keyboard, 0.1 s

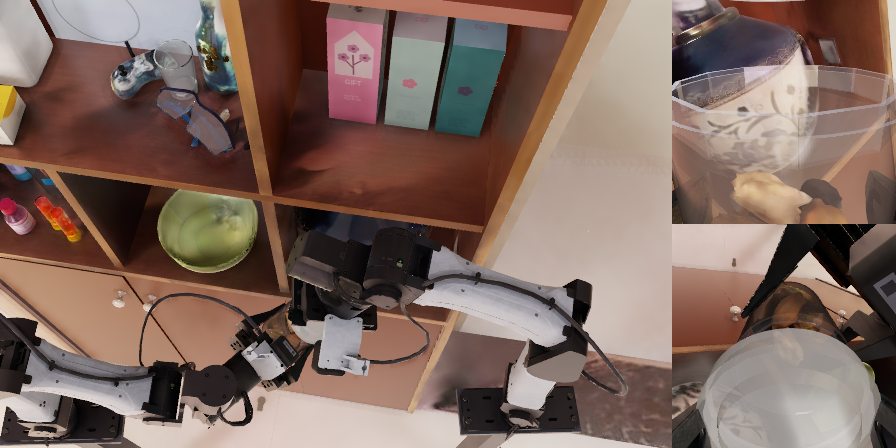R -25 941 329, -38 92 5, -93 -38 -4, 76. L -68 1030 339, 69 16 70, 63 34 -70, 76. Camera 1215, 0 89 45, 100 0 0

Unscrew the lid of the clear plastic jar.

R> f1 x40 L> x41
